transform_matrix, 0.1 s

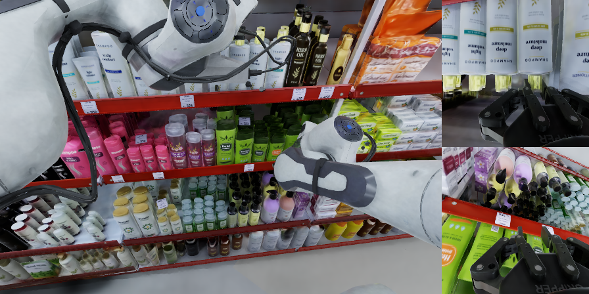R 472 -327 392, 50 10 -86, -31 95 -7, 38. L 577 -115 804, 92 -18 -34, 19 98 0, 21. Camera -47 -44 982, 74 -9 -67, -12 -99 0
right matrix: -0.810 -0.313 0.496 0.472 -0.303 0.947 0.102 -0.327 -0.502 -0.067 -0.862 0.392; gripper: 0.038
left matrix: -0.338 0.191 0.921 0.577 0.064 0.982 -0.180 -0.115 -0.939 -0.001 -0.344 0.804; gripper: 0.021

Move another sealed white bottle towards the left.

right matrix: -0.785 -0.257 0.564 0.457 -0.254 0.963 0.087 -0.322 -0.566 -0.075 -0.821 0.442
left matrix: -0.338 0.190 0.922 0.576 0.065 0.982 -0.179 -0.114 -0.939 -0.001 -0.345 0.817; gripper: 0.000
